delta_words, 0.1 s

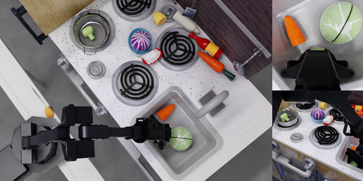R 59 1075 74, 0 100 6, 29 5 -95, 32. Camera 1027, 0 98 18, 100 0 0

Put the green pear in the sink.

R left 1 away 2 tipaway 0 open 12
